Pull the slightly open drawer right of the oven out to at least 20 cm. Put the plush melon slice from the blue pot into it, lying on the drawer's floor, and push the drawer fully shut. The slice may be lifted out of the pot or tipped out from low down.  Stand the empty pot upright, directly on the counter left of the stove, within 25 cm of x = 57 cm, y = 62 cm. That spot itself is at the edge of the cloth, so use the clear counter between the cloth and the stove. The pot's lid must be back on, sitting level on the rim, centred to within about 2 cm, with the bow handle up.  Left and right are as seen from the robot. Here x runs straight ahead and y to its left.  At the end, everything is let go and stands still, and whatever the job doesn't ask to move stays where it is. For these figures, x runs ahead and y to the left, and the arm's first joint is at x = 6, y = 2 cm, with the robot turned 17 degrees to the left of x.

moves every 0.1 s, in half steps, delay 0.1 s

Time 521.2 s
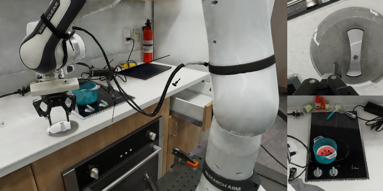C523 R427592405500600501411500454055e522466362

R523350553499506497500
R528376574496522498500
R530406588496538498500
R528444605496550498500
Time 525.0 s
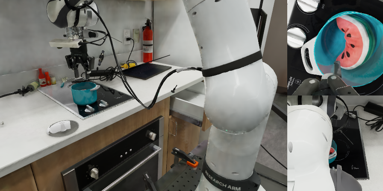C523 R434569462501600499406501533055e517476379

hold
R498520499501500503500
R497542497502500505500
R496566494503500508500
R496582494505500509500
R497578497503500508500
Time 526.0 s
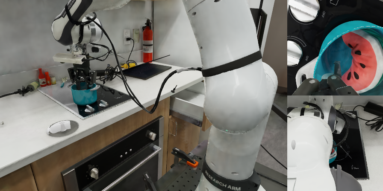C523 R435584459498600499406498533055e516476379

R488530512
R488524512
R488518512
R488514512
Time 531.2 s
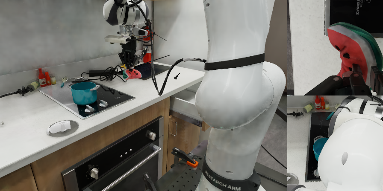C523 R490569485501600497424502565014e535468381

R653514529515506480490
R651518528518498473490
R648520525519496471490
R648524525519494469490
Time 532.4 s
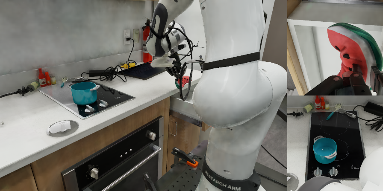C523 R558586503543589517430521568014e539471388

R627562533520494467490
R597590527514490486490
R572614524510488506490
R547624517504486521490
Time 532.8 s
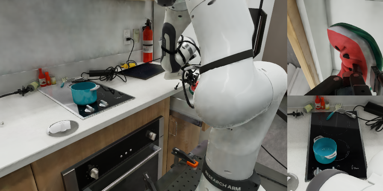C523 R577597508553581524431525568014e536478396

R531624513502488527490
R515606511500488526490
R503588514501488524490
R495562517503488519490
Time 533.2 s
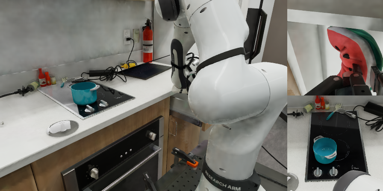C523 R584618508543587526426517565014e541487407

R493544521502490516490
R494526519504490512490
R492516518504492510490
R493502517504492506490
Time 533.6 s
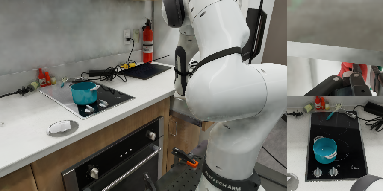C523 R585628509535590527423512563014e546492412

R493494512503494503490
R490492509503494503490
R491492507503496503490
R491492507503496503490
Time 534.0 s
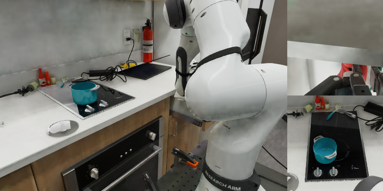C523 R585629510534590527422511562014e547493412

R491492507503496503490
R493492506
R497492503
R498492499
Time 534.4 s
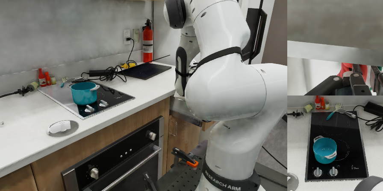C523 R584629511533590529421509561014e548493412

R501494498
R499494497
R499494497
R499494497
R499494497
R499494497
R500496496
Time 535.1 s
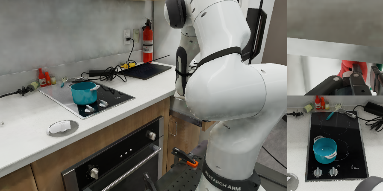C523 R584629511533590529421509561014e548493412

R500498496
R500498494
R500500494
R500500494
R500500494
R500500496
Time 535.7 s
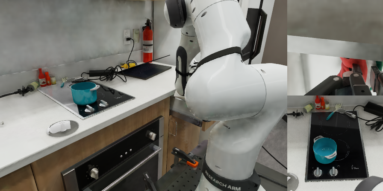C523 R584628511532590529421509561014e548492412

hold
hold
hold
R500500500498500499540
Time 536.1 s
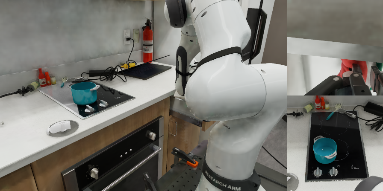C523 R584628511532590529421509561014e548492412

R500500500498500499540
R500498500498500499540
R502498501500500500533
R502498501500500500523
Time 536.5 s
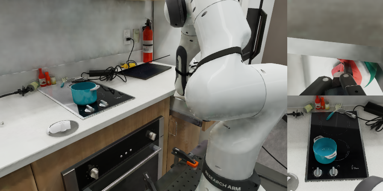C523 R583628510532590529421509561037e548492412

R502500501500500500515
R493482497505502498506
R482464492510502496500
R467432486519504491500
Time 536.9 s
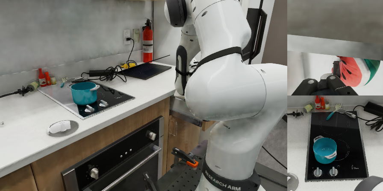C523 R583627510533590529421509561057e547491411

R452406480526506489500
R445398477529506488500
R444398474528506490500
R453410478527506492500
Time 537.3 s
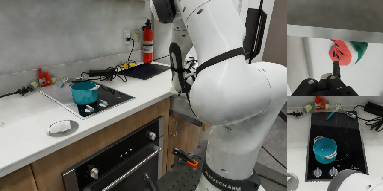C523 R578615509539584537423508563057e535487404

R462422482525504493500
R478446491519502497500
R487466499513500499500
R495478507511500500500
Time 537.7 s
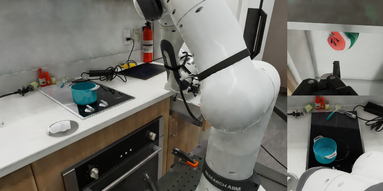C523 R572606505544580542425507566057e524483396

R497480512510500502500
R496480516510498502500
R490480518510498502500
R492484514508498501500
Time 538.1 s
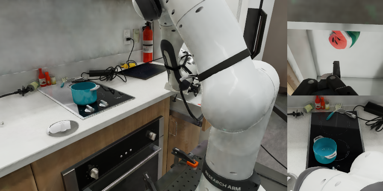C523 R573605505543579543425505566057e523483395

R494490508
R496496505
hold
hold
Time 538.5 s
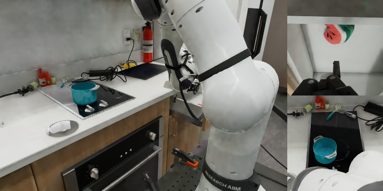C523 R572603506543578546425503566057e523483394

hold
R502502501
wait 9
R503498477491496496460
R507498453482494492460
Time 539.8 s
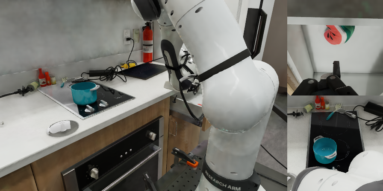C523 R572604506543578546425503566056e523483394

R512496410466490488460
R514492374454486485460
R513484345445484486465
R509478328440482488475
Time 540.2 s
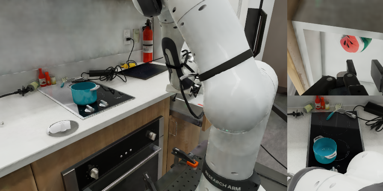C523 R575605496548580537423518561021e524479391

R507478323437480489484
R506480320437480491494
R520498344440476492500
R536516368447472493500
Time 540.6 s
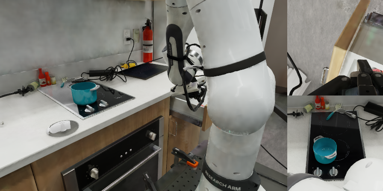C523 R578604474555582517422542547000e532470382

R566544419458466496500
R592566462470464498500
R579572507479458504500
R562572534484452508500
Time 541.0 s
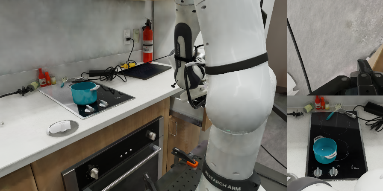C523 R587609462555583510418551526000e536468382

R515554552486446512500
R478534564489442515500
R453516571492442518500
R443506574493442521500
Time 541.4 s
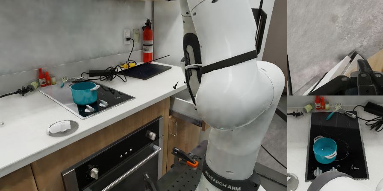C523 R590618467545587518411546501000e539473392

R441498575494440524500
R432488584497438527500
R433480587501442529500
R436476586502446527500
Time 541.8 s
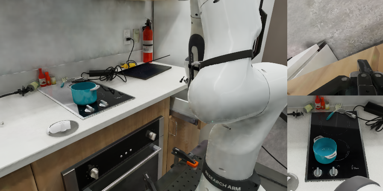C523 R583623473530593522410535473000e550474396

R434478585507466525500
R432480586509486525500
R427488587511498526500
R421496591510504528500
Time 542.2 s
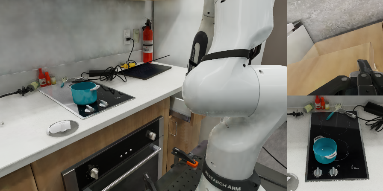C523 R575622481514595526411524461000e562474397

R421506591510506528500
R424514590512508529500
R427522587518500534500
R432528584528492538500
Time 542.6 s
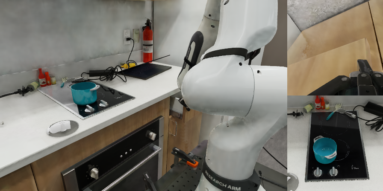C523 R565623491503595530407513466000e569478400

R438534582535484541500
R443540580539482542500
R450536574537484537500
R456528570534486534500
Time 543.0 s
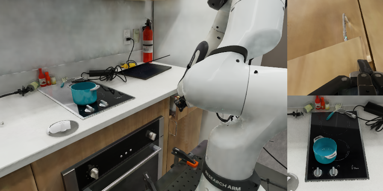C523 R556629498483589543408501461000e580488406

R462514564525490523500
R466502562520492515500
R469492559516494509500
R469486554513494505500
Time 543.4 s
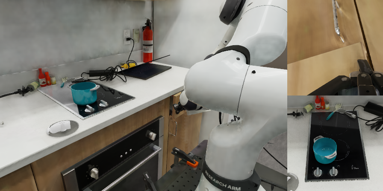C523 R553634502472582550410494458000e591500410

R468484552511496505500
R471486549511496505500
R474488548509496504500
R474488548509496504500
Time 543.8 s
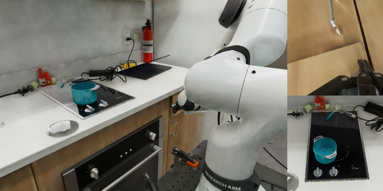C523 R549634506469580551410493457000e591503411

R479488541510498502500
R485488537508498501500
R489486532506498500500e503510503
R493486527506498500500
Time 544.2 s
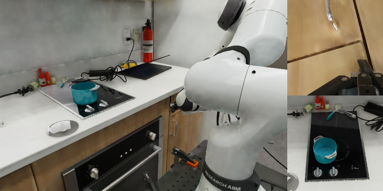C523 R547635508468579552410493456000e591505412

R493486527506498500500
R491484527506498500500
R491484527
R491484527
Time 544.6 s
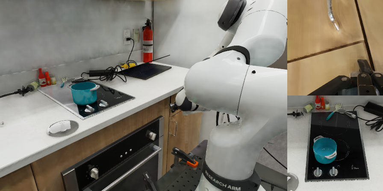C523 R547635508468579553411494456000e591505412

R490484524
R500474504496506498540
R511462483488512497540
R526442444474520494538
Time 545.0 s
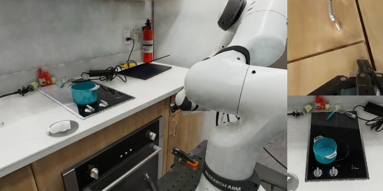C523 R548635508469579553410493457007e591504412

R533424405463526489529
R526402376454524481520
R517384360448520474511
R487368365448506468500
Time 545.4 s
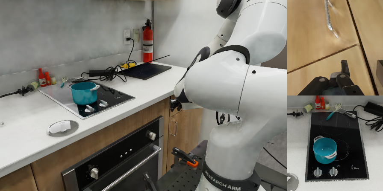C523 R550629501476587543406490467040e586492406

R461360375449496466500
R442360385452490465500
R434364392454486464500
R429374401458484465500
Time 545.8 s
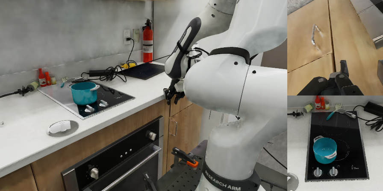C523 R541611487488597520407496464041e574473392

R423382409460484466500
R414390421463484469500
R406396430464486472500
R395404439477476482500
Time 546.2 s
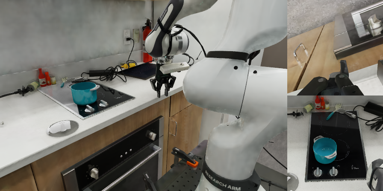C523 R526595475503600500412503453041e562465382

R389412445488466493500
R386420446494458500500
R388424442497452503500
R384426445498452504500e456482449
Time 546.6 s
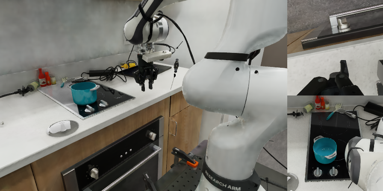C523 R506584468507600496421503438041e556463379

R382428446499452502500
R379430447499452502500
R379434452499452502500
R378436454498452504500
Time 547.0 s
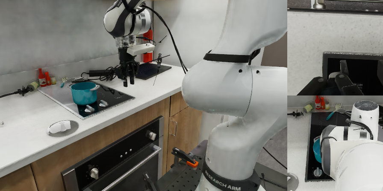C523 R485576460505600499439502421041e550462375

R378440456498454504500
R370448459498452506500
R366460462498450506500
R365476470497462503500
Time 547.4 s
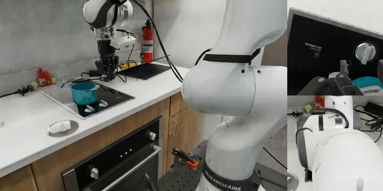C523 R464567453501600502459502409041e546462375

R366490474496472500500
R375506483494486500500e448552578
R384516488493496497500e441558575
R406520496495500496500
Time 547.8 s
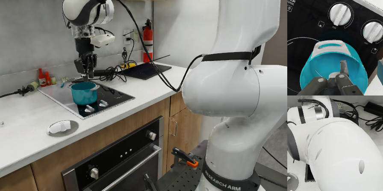C523 R443566447499600503474502403041e541467382

R424518501495502496500
R456510508497504497500
R484500513498504495500
R502494516498504495500
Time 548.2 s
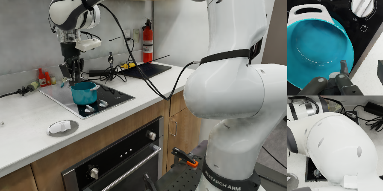C523 R430570445498600501475500403041e534473389

R510490513500504494500
R511488511500504494500
R512490507500504494500
R508492506
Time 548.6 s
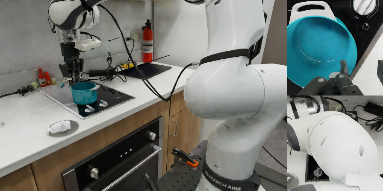C523 R430569446499600500474500403041e533474390

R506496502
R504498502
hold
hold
